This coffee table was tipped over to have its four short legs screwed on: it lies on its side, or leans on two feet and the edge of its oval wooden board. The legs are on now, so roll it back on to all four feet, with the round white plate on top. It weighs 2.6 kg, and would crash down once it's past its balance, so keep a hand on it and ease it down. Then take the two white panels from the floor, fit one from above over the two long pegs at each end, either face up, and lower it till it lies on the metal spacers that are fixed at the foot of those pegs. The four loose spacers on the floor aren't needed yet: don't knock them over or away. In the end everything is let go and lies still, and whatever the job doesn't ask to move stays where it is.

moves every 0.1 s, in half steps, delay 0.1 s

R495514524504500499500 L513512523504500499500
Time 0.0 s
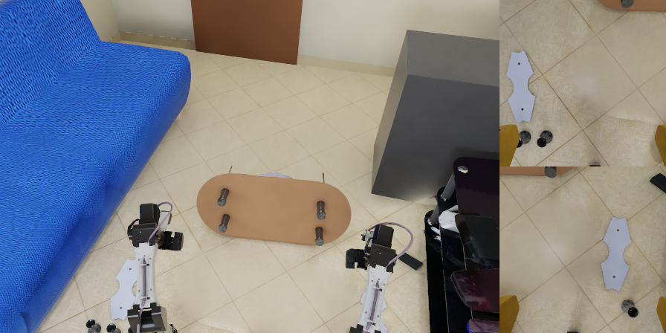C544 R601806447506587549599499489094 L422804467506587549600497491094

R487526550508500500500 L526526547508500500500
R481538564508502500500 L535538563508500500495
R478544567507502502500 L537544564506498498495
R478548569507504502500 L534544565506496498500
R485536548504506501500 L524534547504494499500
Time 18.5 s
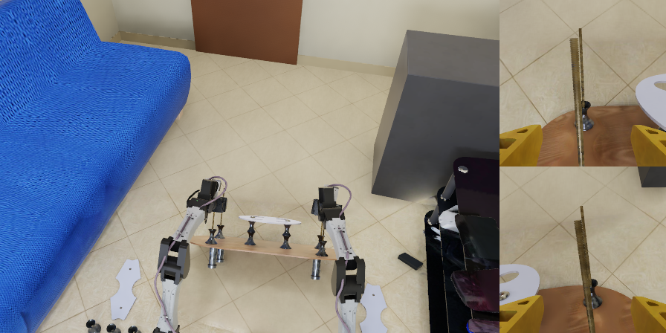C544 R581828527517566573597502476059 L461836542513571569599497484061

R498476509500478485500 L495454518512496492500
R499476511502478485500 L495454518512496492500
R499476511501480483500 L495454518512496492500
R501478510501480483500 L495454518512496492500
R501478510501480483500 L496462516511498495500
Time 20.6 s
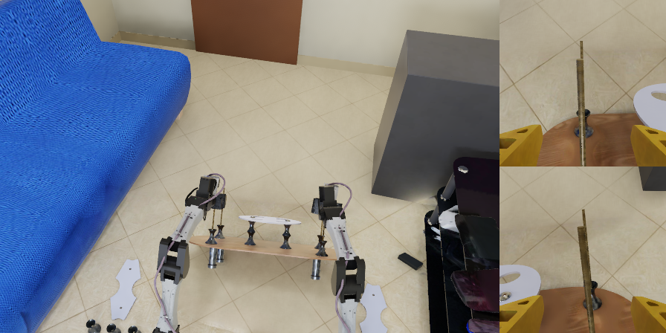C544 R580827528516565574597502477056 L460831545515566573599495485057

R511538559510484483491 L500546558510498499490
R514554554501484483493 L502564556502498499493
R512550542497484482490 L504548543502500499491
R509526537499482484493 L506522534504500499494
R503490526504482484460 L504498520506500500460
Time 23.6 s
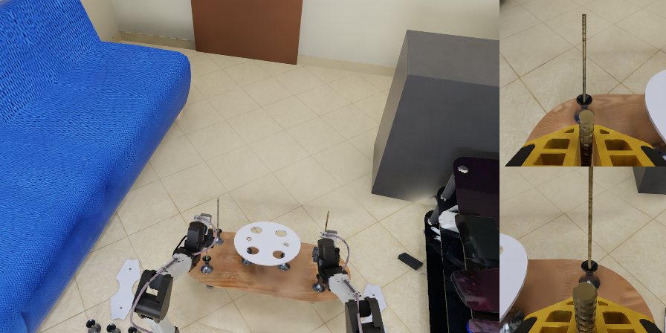C544 R575840484514549586599500483004 L454839504518549586598497482006

R499486432505500494498 L488520422
R501480446506500492498 L490516436
R501480454506500492498 L490516445498496501495
R500480458506498492498 L491516448
R501480460506498492498 L491518448
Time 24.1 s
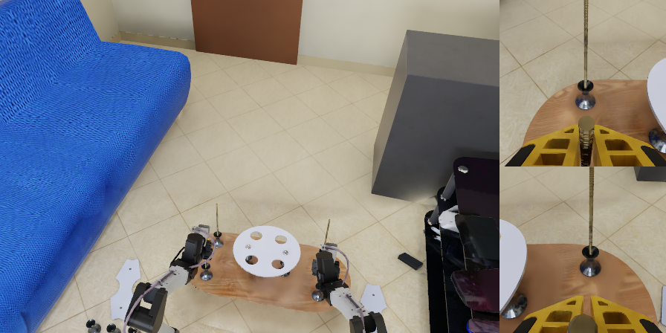C544 R574844473515551585598501482004 L453842494517549585598497482006

R503480466506498492498 L491518455498496501495
R502480472508498491498 L490518459
R501478475508498491498 L491516463496496501495
R502478479506498492498 L492516467496494501495
R503478480506496492498 L493516469
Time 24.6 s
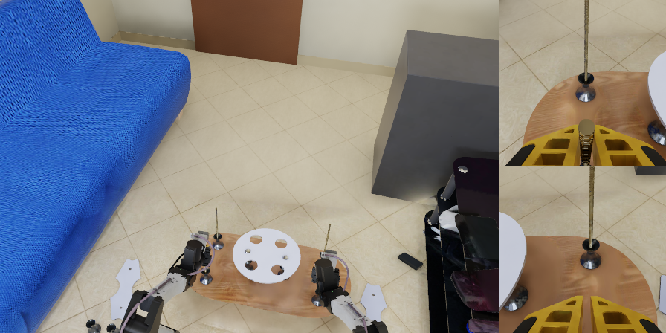C544 R573846468515552584598501482004 L453843489517550585598497482006

R503480480506496492498 L491518467
R501480481506496492498 L491518467
R501480483505496490498 L492518471
R501478489505496490498 L491516476
R502476493505496490498 L492514479
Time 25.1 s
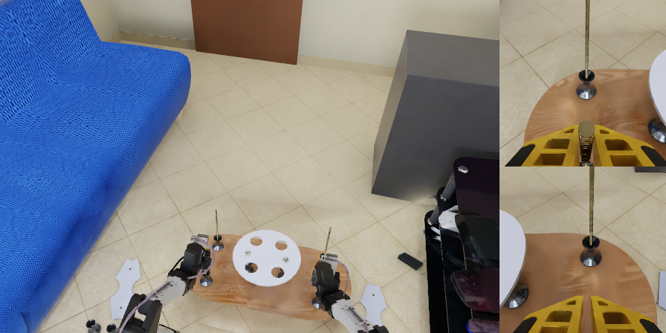C544 R573847465515552584598502482004 L453844487517550585598497482006

R503476495505496490498 L493514481
R503474495506496492498 L493514481
R503476495505496490498 L493514481
R503474495505496490498 L493514481
R503474495505496490498 L493514481
R501474498506496492498 L492512486
R502472499508496491498 L493512492
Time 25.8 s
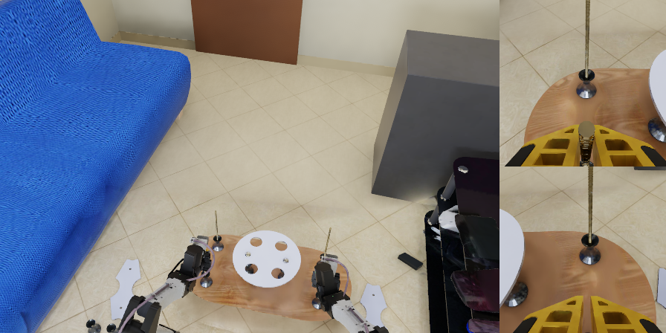C544 R573847464515553584598502481004 L453845485516550585598497483006

R502472499508494491498 L492510494
R502472499508494491498 L493510496
R499484490512494490498 L494514485501498502495
R496496480518494489498 L493520475504498501495
R497504474518496489498 L492522473508498500495
R497508476516496489498 L493520477508498500495
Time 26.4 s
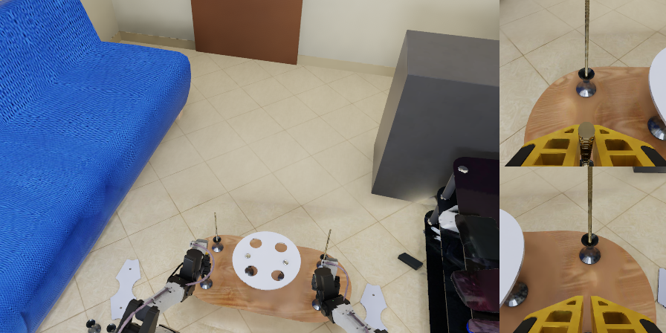C544 R573849461515548586598502482004 L452846482517547587598497483006

R497506484511496488498 L496516485
R499504488509496489498 L497510490
R499504490505496490498 L498512492
R497504490501494489498 L496512495
R498504492499494490522 L496512495501498502519
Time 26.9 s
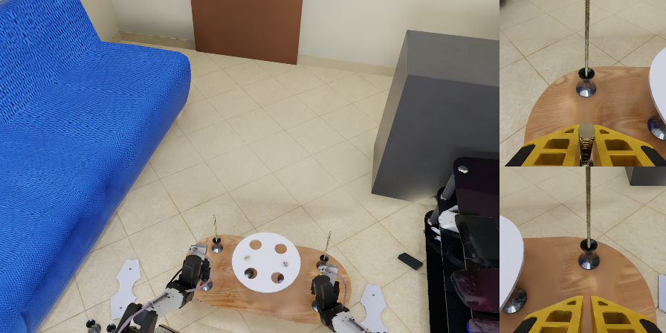C544 R573849460517542589598502481004 L452847480516545588599498483006

R498504492498494492522 L497512497501498502519
R498504492497492490514 L499510496501500502513
R496498495499492488500
R496498495498490486500 L502498501
R496498495500490485500 L504498501
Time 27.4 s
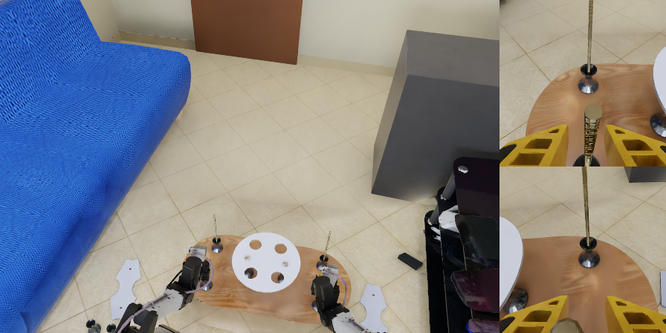C544 R573850459517543589598505479024 L451849479515546588599497484024

R494474481496490485540 L503472489498502501540
R491448467492490486540 L501446475494500502540
R483396455495490491532 L495392468492498500536
R477348457503492495513 L491338478496498495518
R508348456502494499514 L450358506494496493513
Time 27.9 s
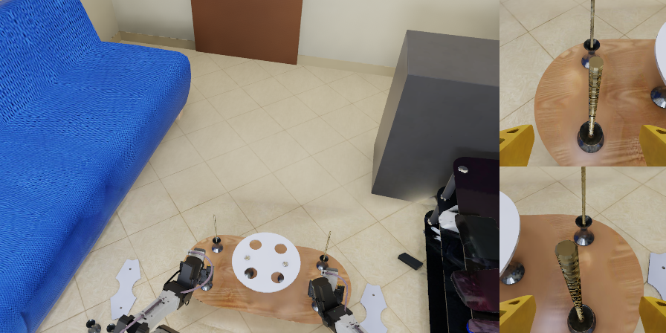C544 R572845450516554582598499481076 L448843470511560579599500486080

R540366457494498500508 L411402532490496493505
R582414468485496500507 L388458545479500498505
R603448481480490502500 L395482547473512500500
R606484484473478500500 L403498547473518500500
R590494488471462500500 L403504547475522499500
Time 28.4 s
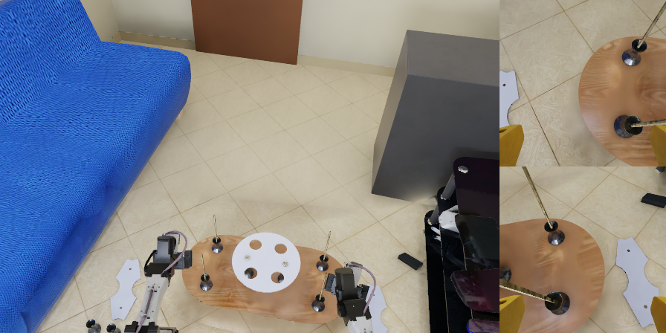C544 R595831440526566570593503462086 L421836475501575566600496502087

R575522501469454501500 L406524542477522500500
R567540510469450501500 L405542540480520502500
R553566516469452501500 L411562532480518502500
R545578520472456498500 L414576527480516502500
R536588525476462497500 L415584525482514503500
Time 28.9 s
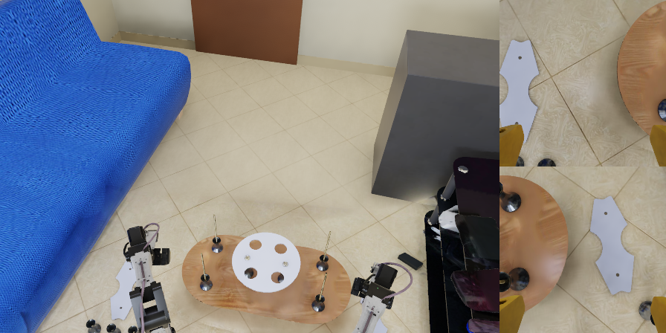C544 R613847439513586549594505466086 L400851478503589546600495503087

R531602522477466494500 L414588525483512505500
R525620514472472498500 L410590528485510504500
R525630507469474501500 L406592527483508505500
R531628508470478498500 L403596524483508507500
R533628507472478498500 L401600525484508509500
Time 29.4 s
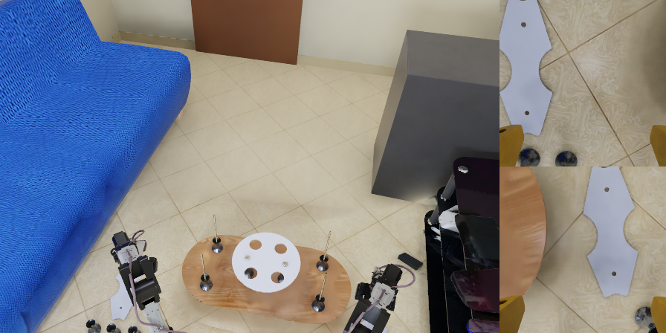C544 R621872445507594534595504470086 L384874479505596528600494504087

R533628507476478497500 L407608525488508508500
R534626509480480495500 L414614527492506507500
R532610511488480495500 L430608524495506506500
R531592514494478493500 L442598523499508504500
R530566518500478494500 L452576522504508505500
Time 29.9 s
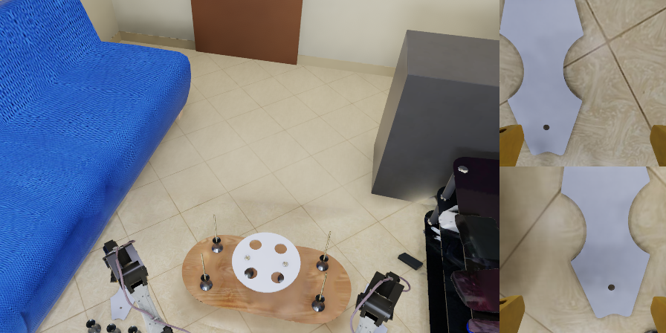C544 R626900446504598522595503469086 L370898481503598519600496504087

R527550521502478493500 L459562522504508505500
R525528522502478493500 L468542520505506503500
R521516521504478493500 L472532519505506503500
R518504518504478493500 L477518515505506503500
R515498516504478493500 L480510516505506503500
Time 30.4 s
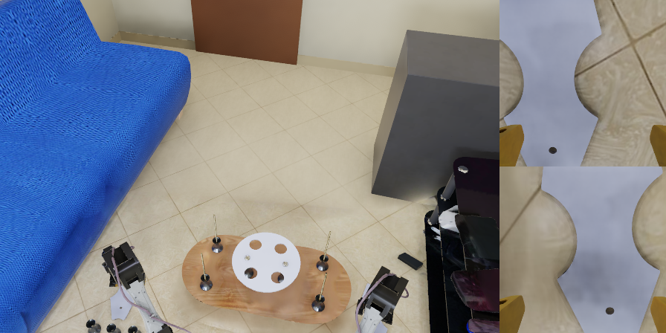C544 R627908447504598521595503469086 L367907482503598519600497503087

R515494515504478493500 L482506516505504503500
R515492516504478493500 L482506516505504503500
R515492515504478493500 L483508513504504501500
R515492515504478493500 L484506515504504501500
R515492515502478493500 L483508513504504501500
R515492515504478493500 L485508513504504501500
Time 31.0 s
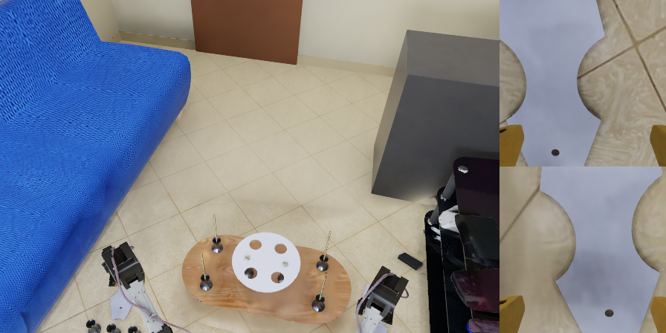C544 R628909447504598521595503470086 L366906483502598519600497503087

R513492515504478493500 L484508511504504501500
R512494513502478493500 L486508510504504501500
R512494513502478493500 L486508510504504501500
R512494513502478493500 L486508510504504501500
R512494513502478493500 L486508510504504501500
R512494513502478493500 L486508510504504501500
R509494510503480495500 L488508510
R506498505501482496500 L492504509
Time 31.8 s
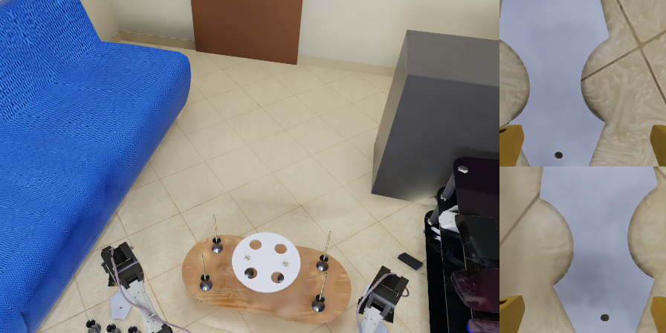C544 R629908448505597522596501473086 L365907483501598520600498503087

R501500502501486498500 L498500507
R501500502499488498500 L500498508
R499500502500490500500 L500498508
R501498502502490499500 L500500508
R498498501500490500500 L500500506
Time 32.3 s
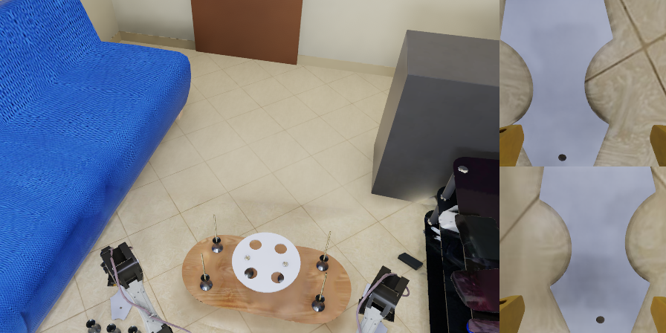C544 R630908449505597522597501475086 L364907484501598520600498502087

R498498501500490500500 L502500506
R499498502500490500500 L502500506
R499498502500490500500 L500500506
R496500501500490500500 L502500506
R496500499500490500500 L502500506
R496500499500490500500 L502500506
R504524513502490499500 L487524514504502499500
R511546524503490497500 L475546522506502500500
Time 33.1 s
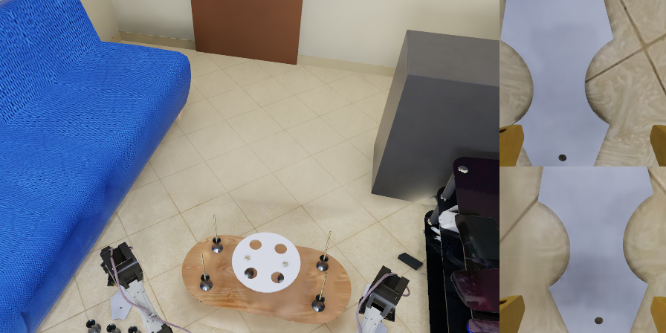C544 R630908449506597523597500475086 L363908484501598521600499502087

R514552527503490497500 L472556519506500500500
R509548518502490499500 L481554507
R509538516502490499500 L488542508
R508532514502490499500 L489532512
R505528511502490499500 L493526510
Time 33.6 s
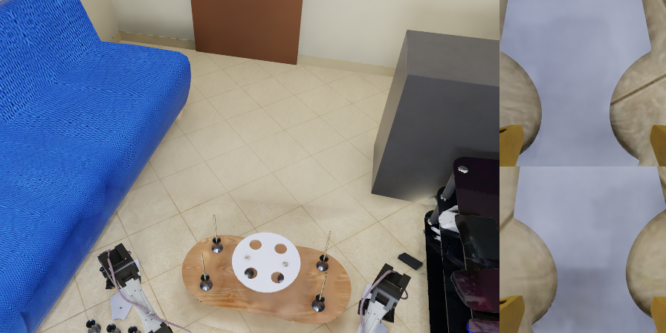C544 R633919453506597523597500475086 L359919487500598522600500502087

R505522511502490499500 L494522508
R505518509502490499500 L495520506
R502512508502490499500 L497514505
R502512508502490499500 L497514505
R502514508502490499500 L495514506
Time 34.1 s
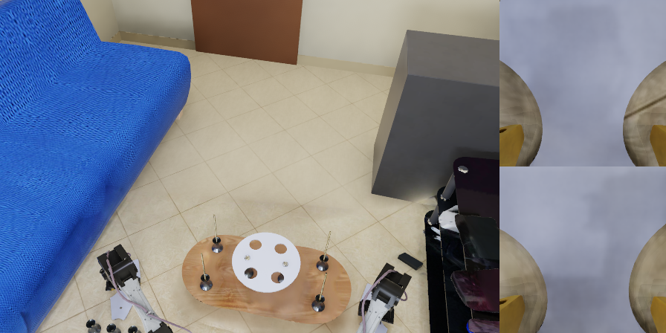C544 R634923453506597523597500475086 L357923487500597522600500502087

R504516507504490499500 L495516506
R502512506502490499500 L497514505
R499506504502490499500 L499508504
R499502504502490499500 L501506504
R497502503502490499500 L504506501
